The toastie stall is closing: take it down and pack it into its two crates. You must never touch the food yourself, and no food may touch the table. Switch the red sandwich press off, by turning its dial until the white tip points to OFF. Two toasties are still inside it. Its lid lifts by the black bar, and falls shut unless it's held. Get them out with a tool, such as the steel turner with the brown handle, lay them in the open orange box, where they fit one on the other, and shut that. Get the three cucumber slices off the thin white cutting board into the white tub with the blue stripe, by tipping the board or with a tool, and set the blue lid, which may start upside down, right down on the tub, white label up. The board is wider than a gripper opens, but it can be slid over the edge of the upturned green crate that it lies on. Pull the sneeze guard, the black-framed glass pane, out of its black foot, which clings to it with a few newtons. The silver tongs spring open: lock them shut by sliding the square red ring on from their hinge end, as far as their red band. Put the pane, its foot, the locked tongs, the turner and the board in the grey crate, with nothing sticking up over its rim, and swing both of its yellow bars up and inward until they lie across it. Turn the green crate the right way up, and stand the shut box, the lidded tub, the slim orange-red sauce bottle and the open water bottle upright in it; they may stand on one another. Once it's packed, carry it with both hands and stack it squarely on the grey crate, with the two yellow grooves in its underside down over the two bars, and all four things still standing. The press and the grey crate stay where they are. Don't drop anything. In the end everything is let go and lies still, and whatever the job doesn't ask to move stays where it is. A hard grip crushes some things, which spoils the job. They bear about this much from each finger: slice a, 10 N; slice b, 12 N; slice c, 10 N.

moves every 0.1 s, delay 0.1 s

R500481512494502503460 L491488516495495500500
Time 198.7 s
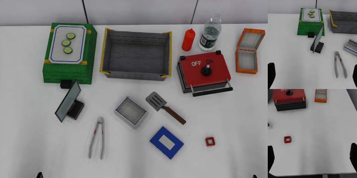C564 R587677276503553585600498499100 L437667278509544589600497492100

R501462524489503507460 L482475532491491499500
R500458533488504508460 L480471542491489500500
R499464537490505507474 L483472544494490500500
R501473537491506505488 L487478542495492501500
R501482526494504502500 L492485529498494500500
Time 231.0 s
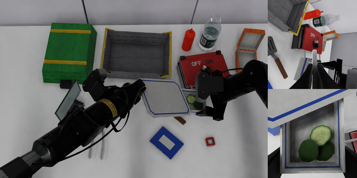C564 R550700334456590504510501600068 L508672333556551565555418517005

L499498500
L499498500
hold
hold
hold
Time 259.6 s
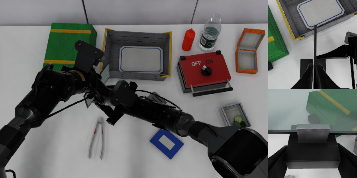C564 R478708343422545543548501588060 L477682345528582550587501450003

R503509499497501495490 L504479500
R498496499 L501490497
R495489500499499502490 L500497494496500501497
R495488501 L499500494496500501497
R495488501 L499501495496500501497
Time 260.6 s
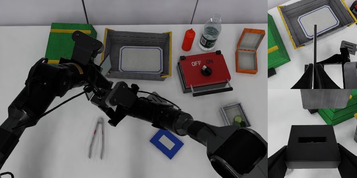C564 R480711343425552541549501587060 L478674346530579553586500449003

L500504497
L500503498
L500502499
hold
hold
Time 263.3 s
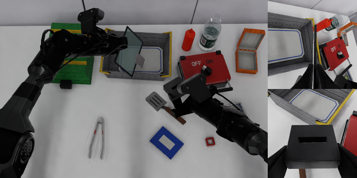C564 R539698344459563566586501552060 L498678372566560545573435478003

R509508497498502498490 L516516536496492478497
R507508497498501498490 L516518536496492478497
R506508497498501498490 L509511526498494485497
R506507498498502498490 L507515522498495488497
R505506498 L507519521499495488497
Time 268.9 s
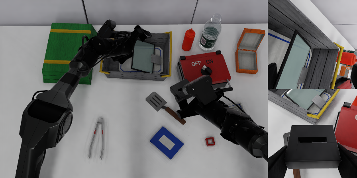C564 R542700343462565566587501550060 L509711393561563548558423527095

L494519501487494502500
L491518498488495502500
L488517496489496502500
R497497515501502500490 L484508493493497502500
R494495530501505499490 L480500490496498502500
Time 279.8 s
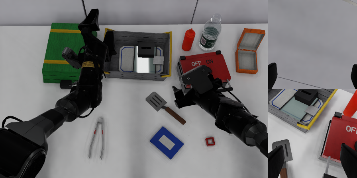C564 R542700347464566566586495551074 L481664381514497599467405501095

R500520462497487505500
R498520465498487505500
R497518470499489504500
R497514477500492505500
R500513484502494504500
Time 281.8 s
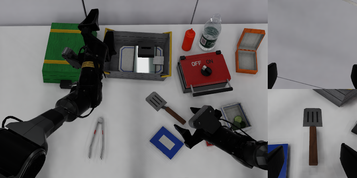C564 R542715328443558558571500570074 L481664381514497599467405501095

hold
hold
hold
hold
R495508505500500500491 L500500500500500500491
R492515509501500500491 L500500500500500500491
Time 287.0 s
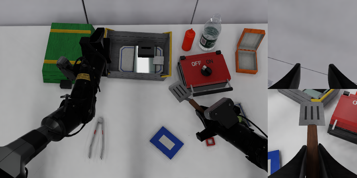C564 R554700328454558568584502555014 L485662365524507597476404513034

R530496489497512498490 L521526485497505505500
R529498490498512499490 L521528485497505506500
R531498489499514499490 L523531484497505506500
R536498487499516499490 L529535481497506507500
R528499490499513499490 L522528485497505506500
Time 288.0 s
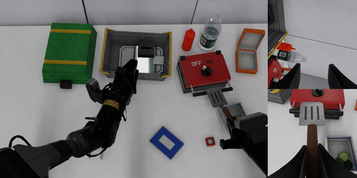C564 R575700319478559578597504525014 L505680352538515591493402519034

R529518489500513498490 L522531483498505506500
R532523486501515497490 L528534479497507508500
R523517490501511498490 L520528484497505507500
R513509495501506498490 L519528484497504507500
R506503498 L522530483497505507500
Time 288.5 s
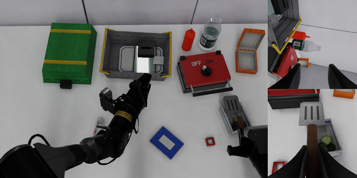C564 R584706315491559580599501510014 L514689346544520587502402521034

R502502498 L527534480497506507500
R501502498 L521525486498505505500
R501503498 L521523486499505505500
R501502498 L524525485499505506500
R501502498 L528530481499506507500
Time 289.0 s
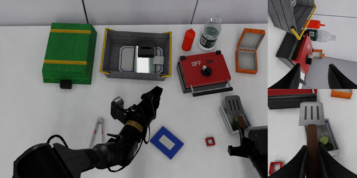C564 R584707315492559581600501510014 L523699340549526583511403523034

L521524485499505505500
L524522490498504502500
L530521493497504499500
L537523493497505498500
L526519493497504498500
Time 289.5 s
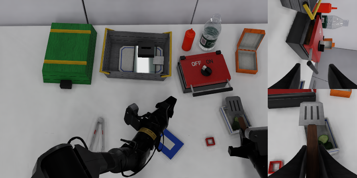C564 R584707315492559581600501509014 L535706336554528579515404523034

L527515500496503494500
L533511506495502489500
L537508509495502487500
L537508511495503487500
L534509512495503489500
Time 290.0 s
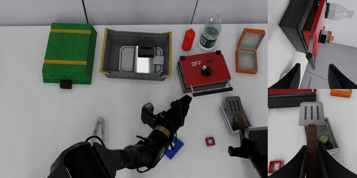C564 R584707315492559581600501509014 L548708339560522577500404527034

L528510511496502491500
L520511512497501496500
L515511512497501499500
L512511512
L507510508
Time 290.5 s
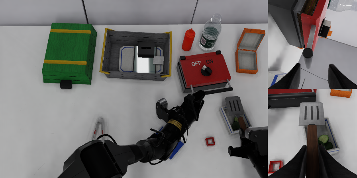C564 R584707315492559580600501509014 L558709344563518575492405529034

L505511506
L505511505
L505511506
L505510507
L505510507
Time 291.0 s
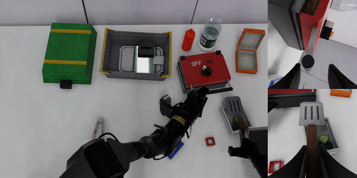C564 R584707315492559580600501509014 L560710347563518575492405530034

L505510507
L503510504
L500510502
L499509501
L499509500
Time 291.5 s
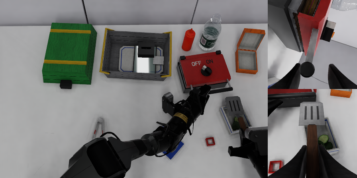C564 R584707315492559580600501509014 L562711349564518575493405530034

L499508500
L499509500
L499507500
L499505501
L499502501
hold
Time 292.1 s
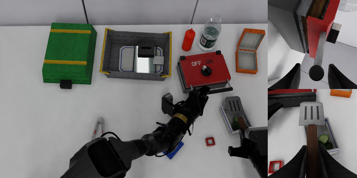C564 R584707315492559580600501509014 L562713349563520575494405531034

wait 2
L500499500500499499491
L500499500500499499491
L500499500501500500487
L500499500501500500490
L500499500501500500495
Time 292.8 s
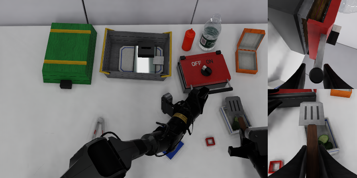C564 R584707315492559580600501509014 L561713349563521575494405531018

hold
hold
hold
L499486502
L499472504
L498462507
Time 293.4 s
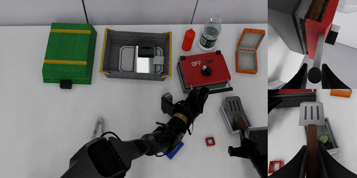C564 R584707315492559580600501509014 L561711349563520575495405530017

L497455511
L495451517
L494451521
R496501511498499500490 L493452526
R492503521497497500490 L492455528
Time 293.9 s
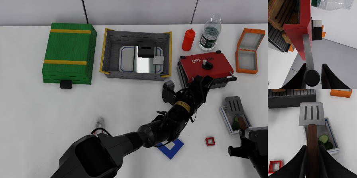C564 R584707315492559580600501509014 L561697354564521574496405531017

R490502528497496499490 L492461529
R491502527498496499490 L493467526
R492501524499496499490 L494473522
R494500516 L496480514
R494498514500498499490 L497484512
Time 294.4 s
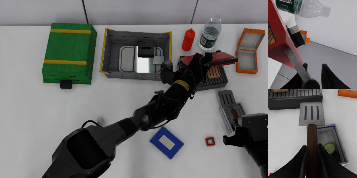C564 R581710324488563576599502514014 L559687364563521575495405530017

R494498513 L497486511
R495498513500498499490 L497487511
R496499511 L497488510
R496499510499498499490 L498489510
R496500509499497499490 L498490509
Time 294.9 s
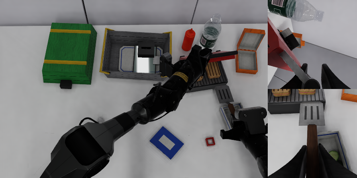C564 R580710328487563576599502515014 L558684368563520575495405530017

R496501509 L498490509
R496501508 L498491507
R497500506 L499493505
R498499504 L499494503
R498499503 L499495502
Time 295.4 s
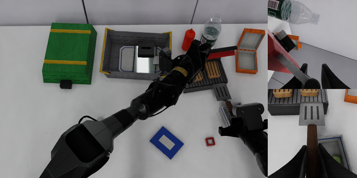C564 R579710330486564576599502517014 L558682371563520575495405530017

R498498503 L499495501
R499498503 L499495501
L499495501
L499496501
L499496501
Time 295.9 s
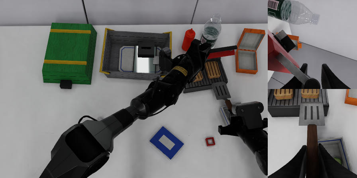C564 R578710331486564576598502517014 L558682371563521575495405531017

L499496501
L499496500
L499496500
L500497500
L500497500
L500497500
L500497500
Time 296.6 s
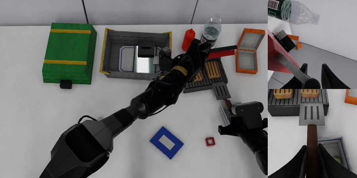C564 R578710331486564575599501517014 L558682371563521575495405531017

L500497500
L500497500
L500498500
L500498500
L500498500
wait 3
R498502506
R496504511500501500490
R496505512
R497504511
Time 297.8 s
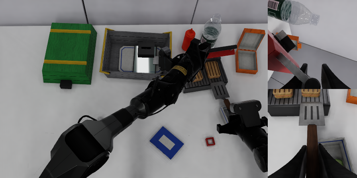C564 R578712333486565574599501517014 L558682371563521575494405531017

R498503508
R499502505
R499502506
R499502508
R498501514
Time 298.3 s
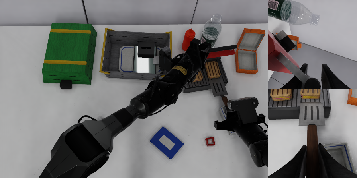C564 R577713336487564575599501516014 L558682371563521575494405531017

R497501519
R496500522
R496500522
R496500521
R497500518
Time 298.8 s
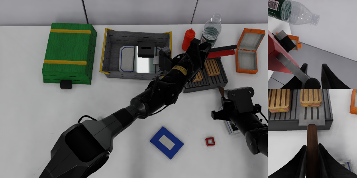C564 R576713345486564576599501517014 L558682371563521575494405531017

R498500514
R499500508
R499500507
R499500507
R498500508
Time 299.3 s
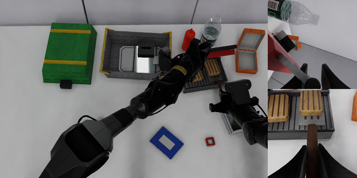C564 R575713350486564575599501517014 L558682371563521575494405531017

R498500508
R498500508
R499500507
R500500504
R500500501
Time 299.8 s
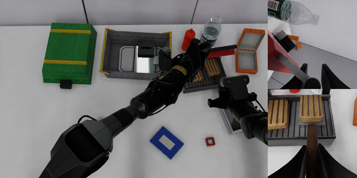C564 R574713353486564575599501517014 L558682371563521575494405531017

hold
hold
R501500492502501500490
R503500483504501500490
R505499473506500501490
R506496468507500501490
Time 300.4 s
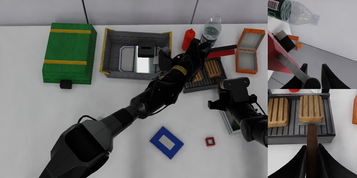C564 R575714349487562577599501516014 L558682371563521575494405531017

R506493465507500501490
R506490465507500501490
R508487463506500501490
R509486461505500500490
R506489472504500500490
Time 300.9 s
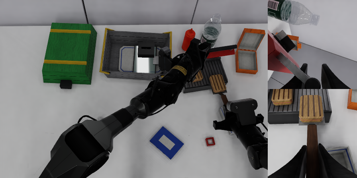C564 R577712333486559580599501516014 L558682371563521575494405531017

R516490490503500501490
R524490504
R524490507502501501490
R519491511
R516494512
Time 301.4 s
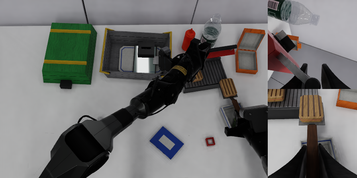C564 R585710332487558580599501516014 L558682371563521575494405531017

R514496512
R511498509
R509499507
R508499506
R508499506
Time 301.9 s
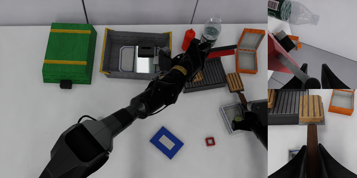C564 R590709336487558581599500516014 L558682371563521575494405531017

R508498506
R508498506
R505498504
R503499502
R502499501
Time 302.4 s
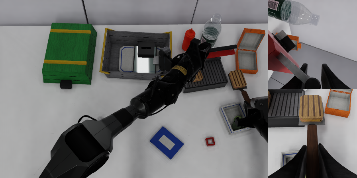C564 R592709338487558581599500516014 L558682371563521575494405531017

R502499500
R502498500
R501498500
hold
hold
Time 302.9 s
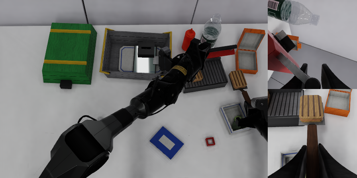C564 R592709338487558581599501515014 L558682371563521575494405531017

hold
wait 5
R507499512499508500490
R514500524497517500490
R519502532495521501490
R521507533492522503490
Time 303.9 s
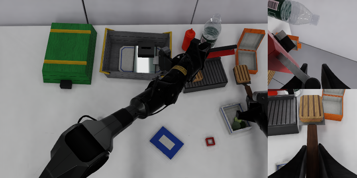C564 R596707345498557582600502501014 L558682371563521575494405531017

R516509530490515503490
R509509529489509502490
R504509527489503502490
R500509527488500502490
R499509525487499502490
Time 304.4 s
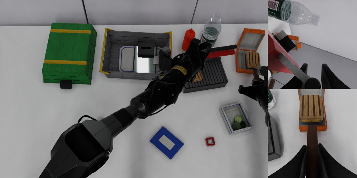C564 R602708359508565575599504486014 L558682371563521575494405531017

R499510523487499502490
R499512518487499501490
R499514514486500501490
R499518509486500500490
R500521505486500500490
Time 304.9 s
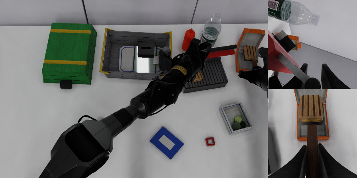C564 R603710368507576565599504485014 L558682371563521575494405531017

R499513499483500500490
R498504495481499501490
R496494490479499502490
R494490487478498503490
R492493480483498503490
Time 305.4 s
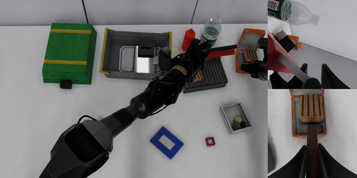C564 R605709368507588547599501484014 L558682371563521575494405531017

R491497475489498502490
R491497471494499501490
R491492470497499501490
R490489467501499500490
R490488465504499500490
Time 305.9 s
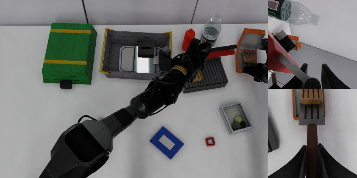C564 R603705359506591541599501484014 L558682371563521575494405531017

R489492461512498500490
R488495460519497501490
R485501459520495500490
R483504461518494498490
R484505465515494497490
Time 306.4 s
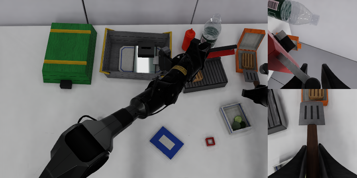C564 R598703342504579561599504489014 L558682371563521575494405531017

R478504468512492496490
R471503470510490495490
R467503471508489494490
R464504473507488495490
R462505474506489497490
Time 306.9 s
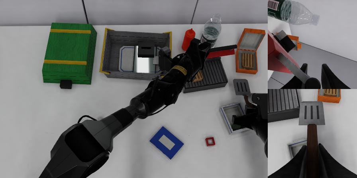C564 R587704330499568573600499502014 L558682371563521575494405531017

R463505476505490498490
R464507476502489500490
R465510475500488502490
R465511475499488503490
R476509482499492503490
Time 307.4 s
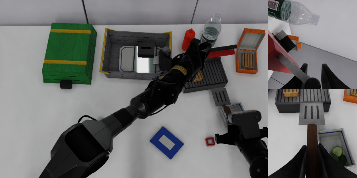C564 R572705321487564575598499517014 L558682371563521575494405531017

R482510497499494502490
R485511508499496501490
R485512511499496501490
R488509513499497500490
R492507512
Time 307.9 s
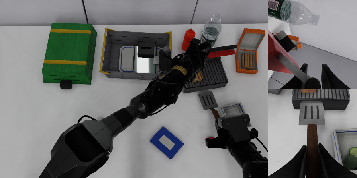C564 R566708323482564575597501522014 L558682371563521575494405531017

R494506511
R495506509
R496506508
R496506507
R497506507
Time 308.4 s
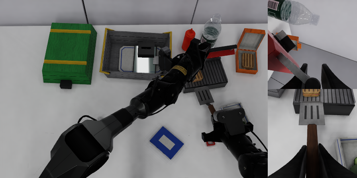C564 R565710327481564575597501523014 L558682371563521575494405531017

R498505506
R499504503
R499504501
R500504500
R500504500
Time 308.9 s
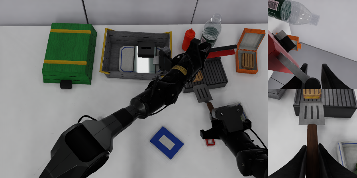C564 R564710329481564575597501524014 L558682371563521575494405531017

R500504500
R500504499
R500503499
hold
hold
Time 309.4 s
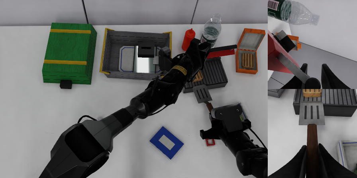C564 R564711329481565574597501524014 L558682371563521575494405531017

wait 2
R500502505
R499504511
R499505511
R499504508
R499504504
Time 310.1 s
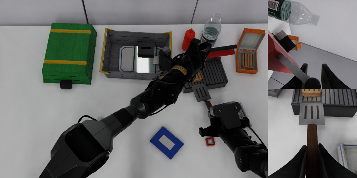C564 R564713331481565573597501524014 L558682371563521575494405531017

R500503503
R499503506
R497503510
R496502515
R495502519
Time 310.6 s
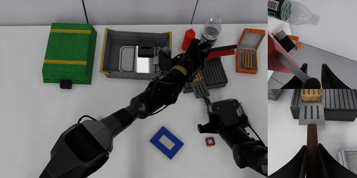C564 R563713335481564574597501524014 L558682371563521575494405531017

R494502520499499500490
R494501521
R495501519
R496501516
R497501513
